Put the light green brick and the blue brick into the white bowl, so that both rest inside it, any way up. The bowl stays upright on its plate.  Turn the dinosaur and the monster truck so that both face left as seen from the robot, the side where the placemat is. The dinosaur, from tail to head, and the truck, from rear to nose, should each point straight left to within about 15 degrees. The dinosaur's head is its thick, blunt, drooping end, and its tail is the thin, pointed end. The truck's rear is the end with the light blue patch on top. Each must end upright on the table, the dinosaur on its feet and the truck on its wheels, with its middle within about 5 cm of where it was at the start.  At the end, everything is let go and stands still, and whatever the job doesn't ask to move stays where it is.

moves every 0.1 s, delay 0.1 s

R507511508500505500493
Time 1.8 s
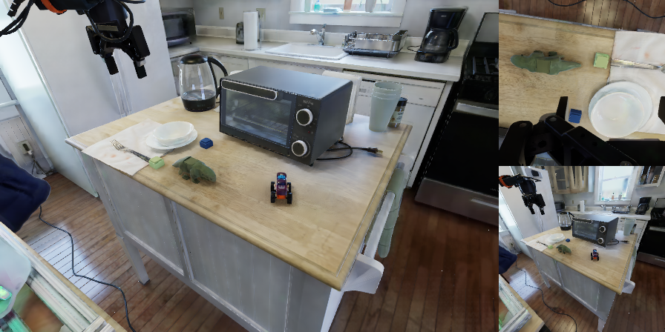C534 R432543405504600505411501545088e374444301

R514521516499509501493
R520531523499513501495
R520527521499511501500
R523528524499513501494
R524529527499514500494
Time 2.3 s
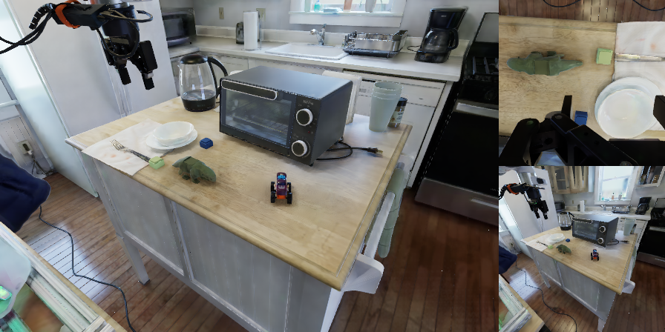C534 R435550409503600505416500554081e378442309

R526531530499516500493
R521524524499512500500
R523526525498512500493
R525527527498514500493
R527531530499515500494
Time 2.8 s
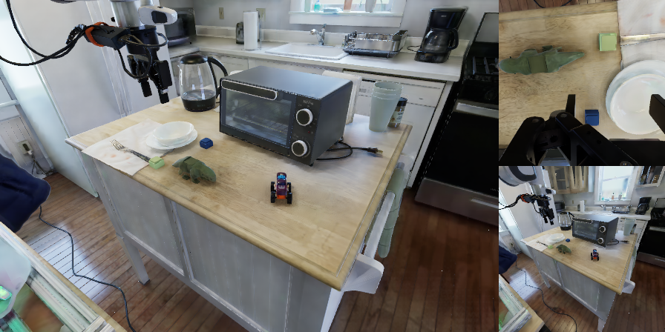C534 R441561417502600503425499566071e387442322

R523525525499512499500
R524528525499512499500
R525529526499514500500
R527531529499515500500
R523525524499512500500
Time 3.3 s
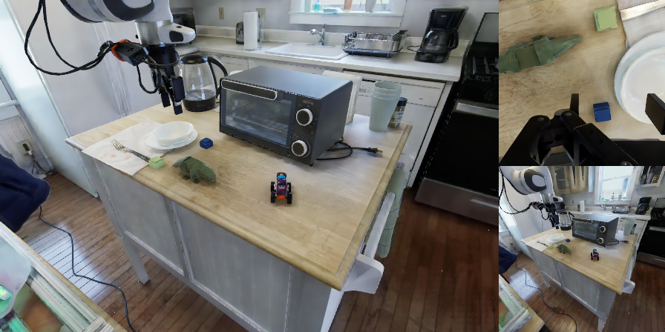C534 R448571425501600502437499578068e395446335

R524527525499512500500
R525529526499514500500
R527531527499515500500
R524526523499512499500
R523525522499511499500
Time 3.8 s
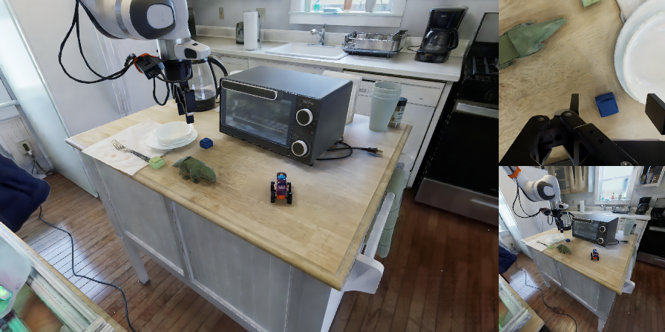C534 R455581432500600501450499587068e403451346

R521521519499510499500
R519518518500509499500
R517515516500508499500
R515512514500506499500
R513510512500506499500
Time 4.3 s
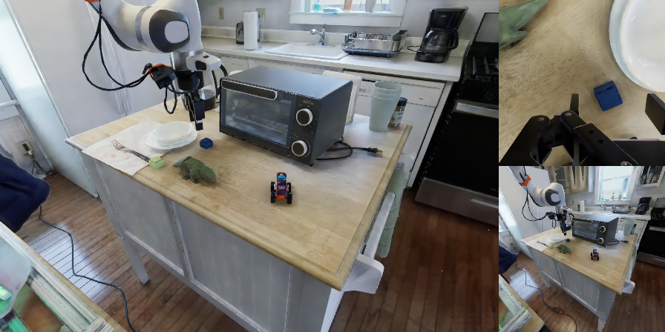C534 R460589438499600500459500591068e409457354

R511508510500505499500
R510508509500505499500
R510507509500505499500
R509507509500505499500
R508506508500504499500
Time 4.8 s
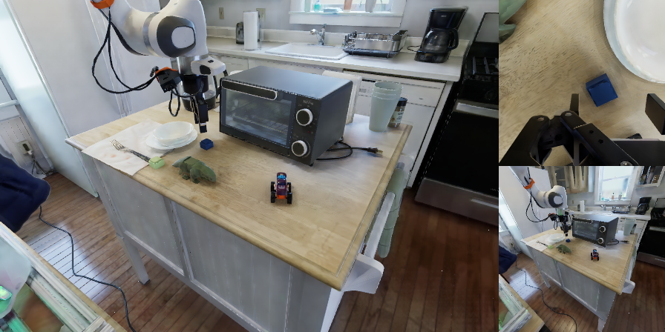C534 R462592440499600500463500593068e411460357

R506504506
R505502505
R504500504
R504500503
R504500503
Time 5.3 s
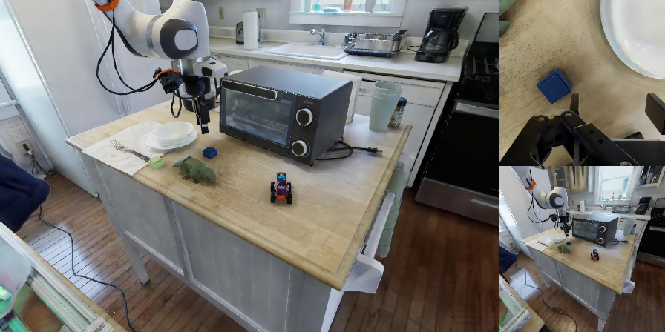C534 R463593441499600500465500594068e412461358

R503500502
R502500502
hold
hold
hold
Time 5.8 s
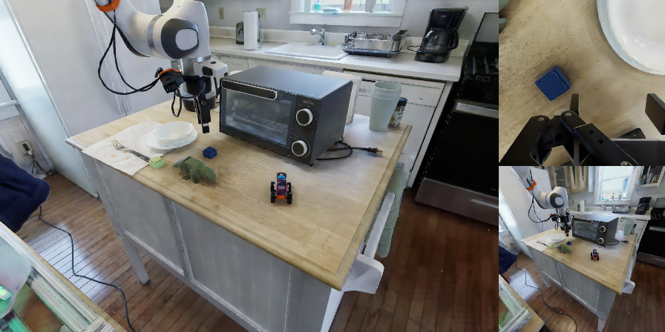C534 R464593442500600500466500594068e412461359

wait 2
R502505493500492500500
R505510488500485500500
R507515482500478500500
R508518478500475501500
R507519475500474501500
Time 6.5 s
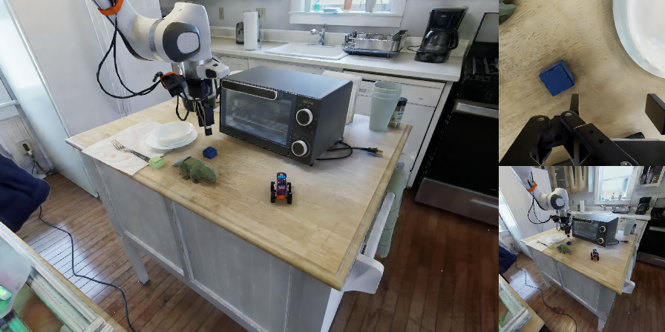C534 R466596440501600499455501589068e413462359

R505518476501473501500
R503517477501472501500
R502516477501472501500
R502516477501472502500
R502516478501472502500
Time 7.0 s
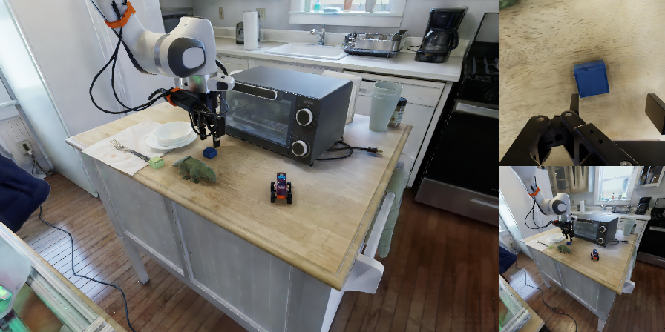C534 R469603433501600498429502571068e417463358

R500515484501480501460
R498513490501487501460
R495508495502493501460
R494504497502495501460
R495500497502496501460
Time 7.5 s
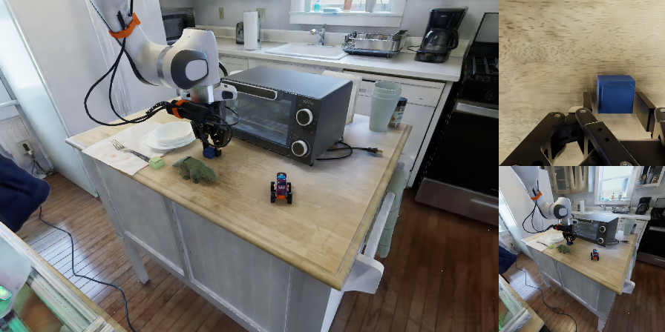C534 R471608429501600499418502557042e420465358

R496499495501497501462
R497500494501497501468
R497500494501497501468
R497500494501497501468
R497500494
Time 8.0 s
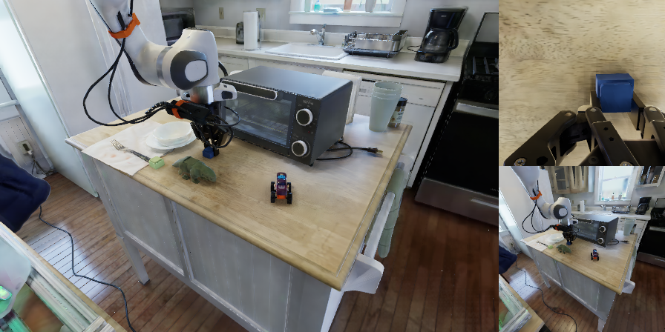C534 R470608429501600500417501556032e420465357

R497476494
R497452495
R497453497
R496461497
R493476497
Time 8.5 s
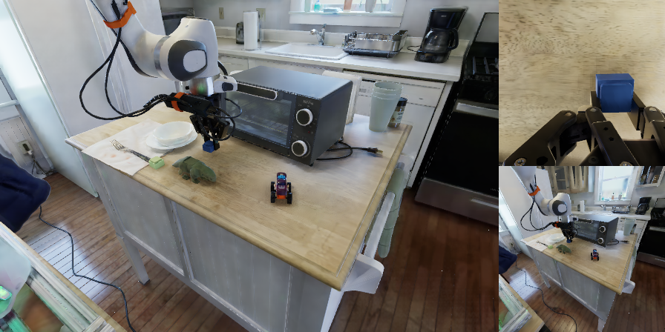C534 R471601428501600501416501554032e419462354

R493489497
R493495498498501503490
R494495499498501502490
R496494501
R498494503
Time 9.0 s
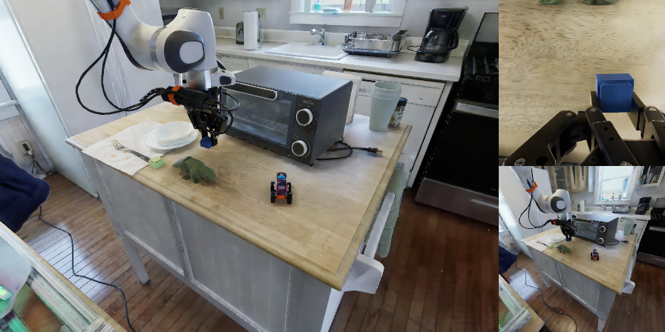C534 R470598427501600500416501554032e417459352

R499495503
R500497503
R501499503
R501500503
R501501502
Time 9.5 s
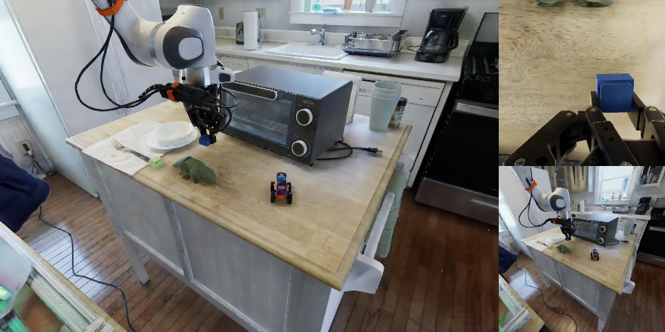C534 R469596427500600499416500555032e416458351

R501502501
R502502500
R502502500
R502502500
R502502500
R501502501
R501502501
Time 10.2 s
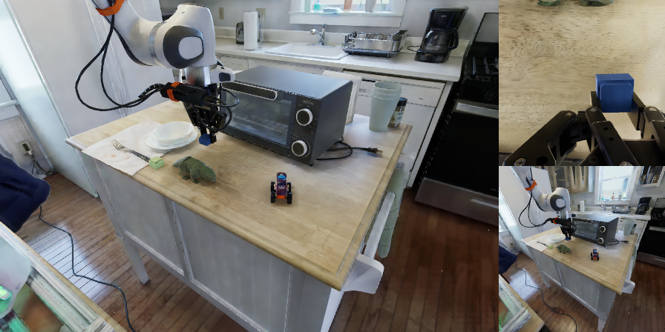C534 R470596427500600499416500555032e416458352

R500502501
hold
hold
hold
hold
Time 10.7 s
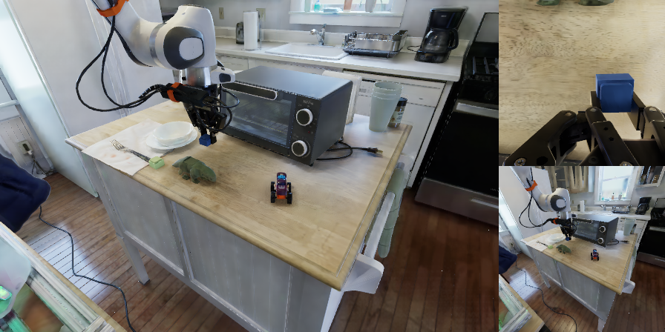C534 R470596428500600499416500554032e416459352

hold
R489485507501504500490
R478471514501508500490
R467471520500511500490
R458474522500513500490
R455482522500514500490
R455490521500515500490
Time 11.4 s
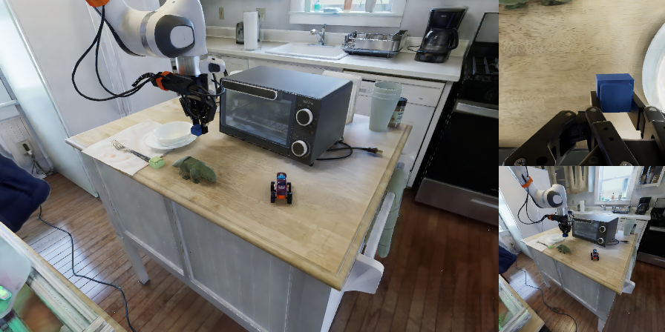C534 R461590435500600500422500563032e411457352

R456495519500515500490
R457496519499515500490
R458501519499515501490
R458505520500516501490
R461508520500515500490
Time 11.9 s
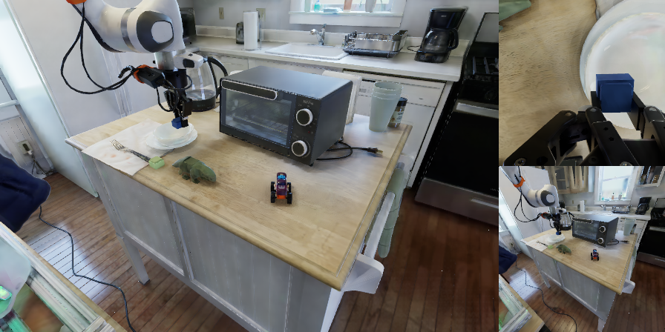C534 R445589444500600500435500576032e406457355

R473508515500511500490
R484516511500508500490
R493522507501506500490
R498525506501506500490
R499525506501505499490
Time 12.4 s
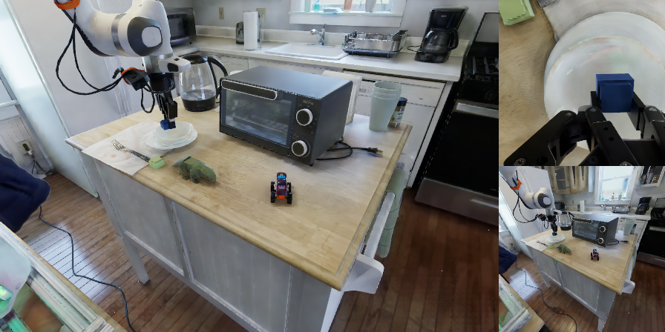C534 R435594449499600498444501583032e404458359

R499521506501504499490
R499517506502503499490
R499513506502502498490
R501509505
R501508504501501498514
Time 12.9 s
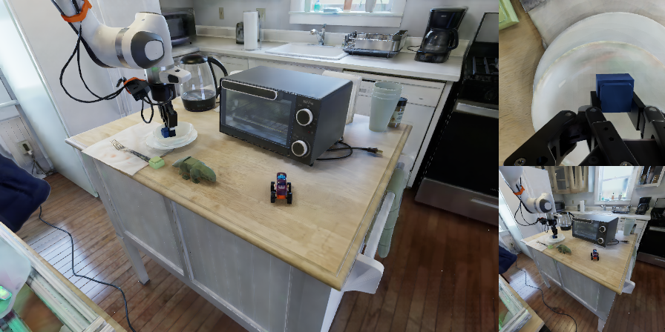C534 R434601449498600498448500585032e406462363

R502509504501501498514
R502507501502501498514
R502505499502500498509
R502503499
R501502498
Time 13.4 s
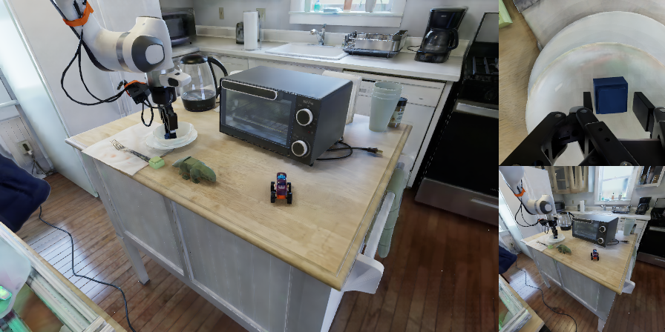C534 R433603450498600498448500586046e406463364

R501501498
R501501498
R501501498
R501501498
R501502497
R500501497
R500500497
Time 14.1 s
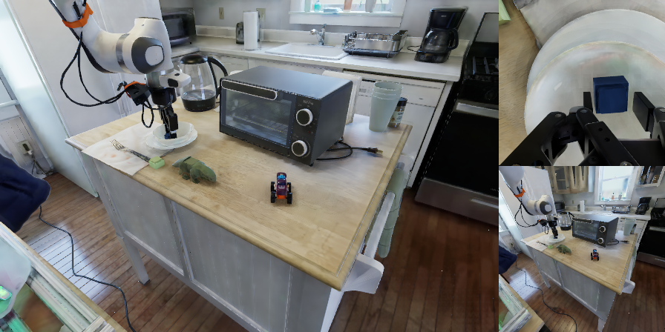C534 R434603450500600500448500585046e406463364

R501499498
R501498499
R501497499
R501497499
R500497499
R500498499
R500498499
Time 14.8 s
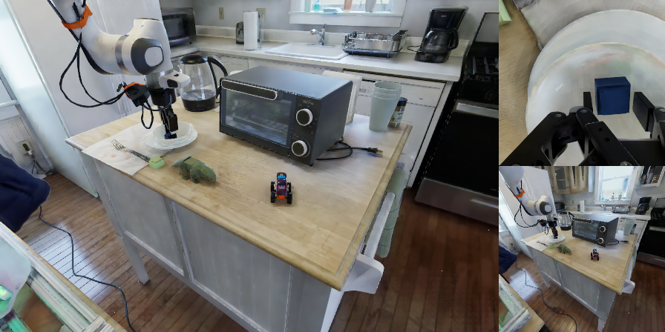C534 R434604450500600500448500585046e406462364

hold
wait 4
R499483498499503501500
R499465496499505501500
R498460491499512501507
R496461486500519501507
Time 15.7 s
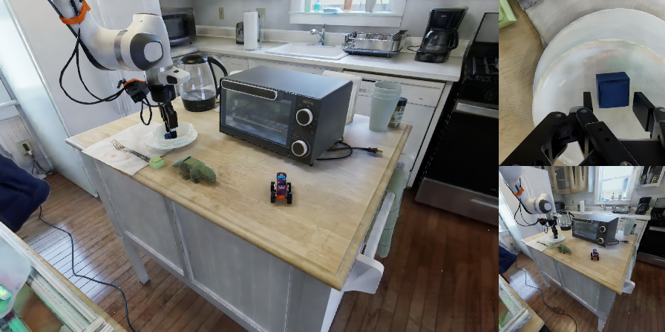C534 R435599449501600500451500587046e405461362

R493471479500523501510
R493481473499525502500
R492488470499526502510
R492492469499526502506
R491494470500526502509
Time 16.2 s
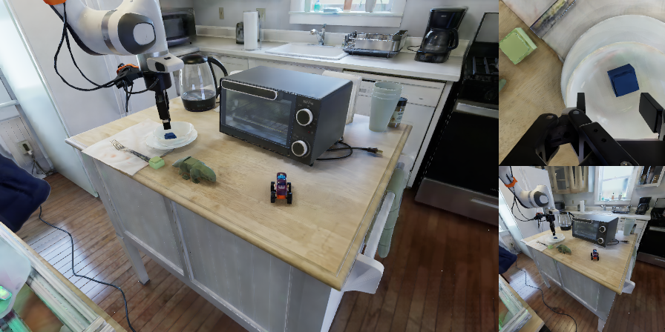C534 R435590442501600500478501597060e401454353

R491495471501526501500
R491496473501526501505
R492497474502527501500
R492497475502527501500
R493497475502527501500
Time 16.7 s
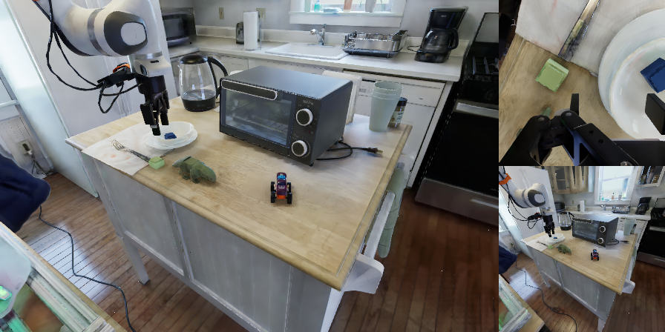C534 R433589430500600498511502599068e398450346

R493498476502526500500
R493498476503526500500
R493500477503526500500
R493500479503524500500
R494500485503519501500
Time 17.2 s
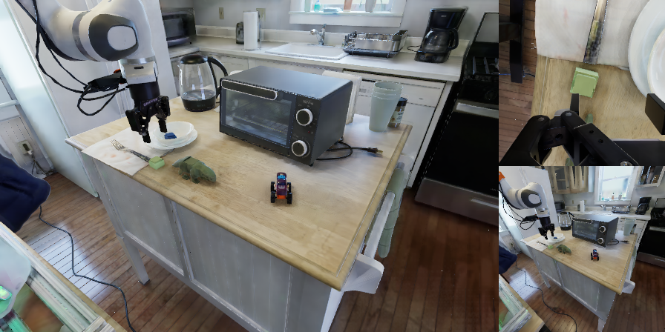C534 R432590419501600498542502591068e395447340

R495502491503514501500
R496504496502510501500
R497506499502508501500
R497507500502507501500
R498507501502506500500
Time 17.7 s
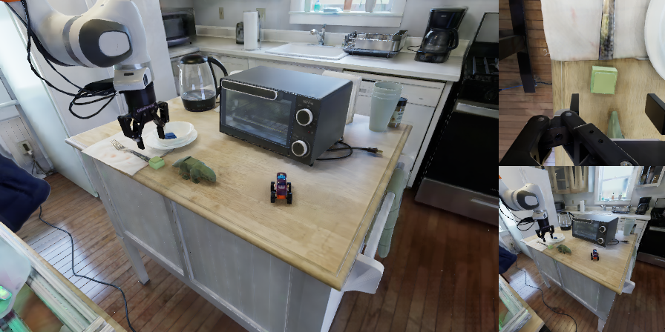C534 R431591413500600498556502583068e394446337

R498508502502506500500
R499508502502506500500
R500506504502504500500
R500504506502503501500
R500503507
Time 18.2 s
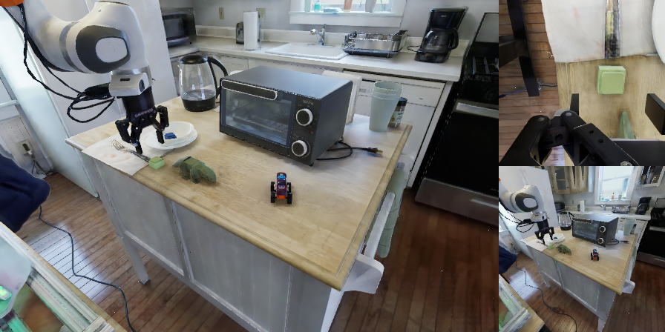C534 R431593411500600498561501580068e394446337

R500502508
R500502508
R500502508
R500503507
R501503506
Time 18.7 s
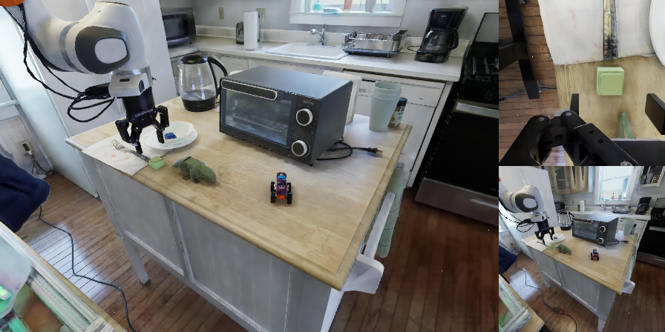C534 R430593412500600500562500578068e394446337

R501502504
R502501503
R502500503
R502500503
R501500502
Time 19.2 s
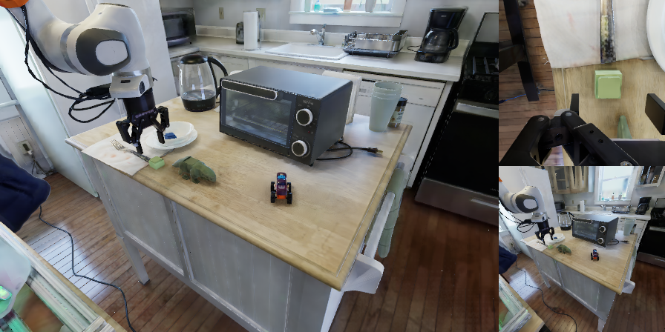C534 R430594413500600500562500578068e395446338

hold
hold
hold
hold
R500512500
R501524502
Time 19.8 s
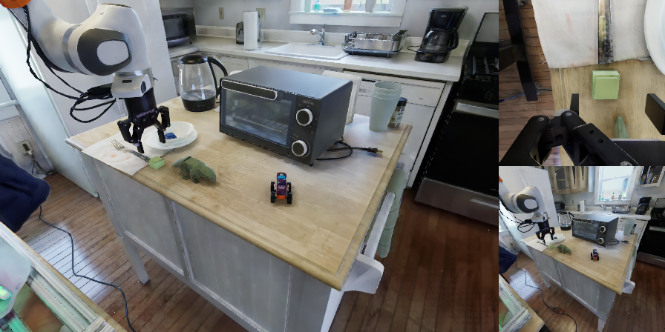C534 R431594413499600500562500579068e395447340

R502535505
R503542507
R502537506500500499460
R501529506500500499460
R501517505500500500460
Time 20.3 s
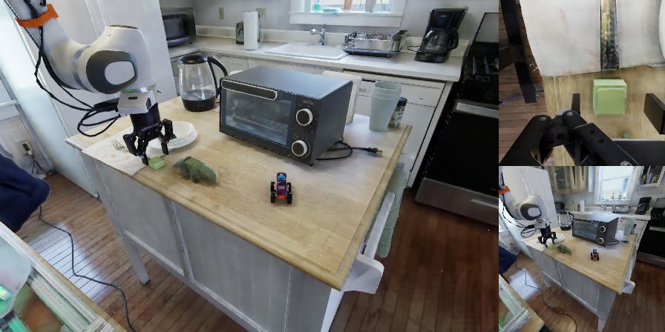C534 R431605414499600500562501579061e399451348

R501507505501500500460
R501501504501500500460
R500499502501500500462
R499500501501500500468
R499500501500500500468
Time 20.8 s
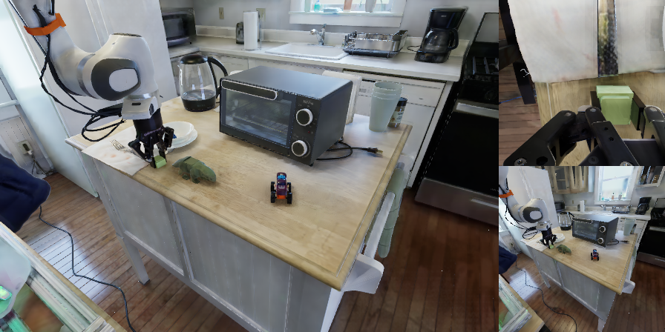C534 R432608415499600499562501579032e400452351

R499500501500500500468
hold
R499476500
R499452500
R499453499
R498461496
R497476493
